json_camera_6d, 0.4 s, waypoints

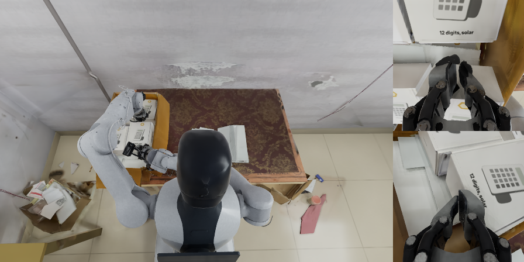R -324 102 1115, -68 -16 72, 39 -91 17, 0. L -324 -71 1212, -2 32 95, 100 5 0, 0. Camera 1267, 2 -47 -88
{"right": {"position": [-0.324, 0.102, 1.115], "rotation": [-0.626, -0.389, -0.675, 0.386, -0.908, 0.166], "gripper": 0.000}, "left": {"position": [-0.324, -0.071, 1.212], "rotation": [0.042, -0.945, 0.324, 0.999, 0.046, 0.004], "gripper": 0.000}}

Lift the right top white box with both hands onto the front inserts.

{"right": {"position": [-0.322, 0.103, 1.130], "rotation": [-0.625, -0.393, -0.675, 0.398, -0.904, 0.158], "gripper": 0.000}, "left": {"position": [-0.322, -0.057, 1.227], "rotation": [0.044, -0.940, 0.338, 0.999, 0.046, -0.002], "gripper": 0.000}}
